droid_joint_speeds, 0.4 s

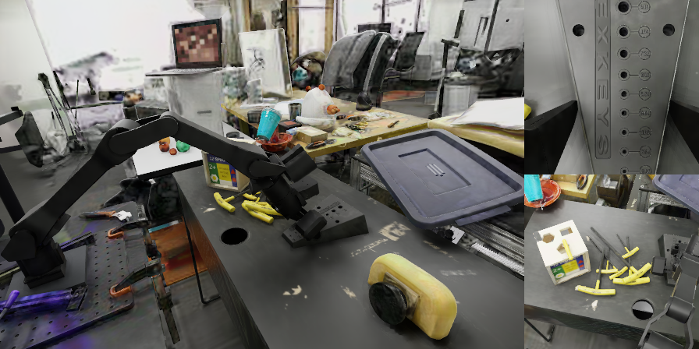R joints -18 144 110 -26 -9 -13, 569 -154 25, 52 -1 -86, -3 -100 -1, 78. Camera 212 -640 464, 41 81 -43, 87 -48 -8

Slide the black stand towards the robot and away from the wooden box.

[-0.09, -0.10, -0.17, 0.05, -0.04, -0.10, 0.31]
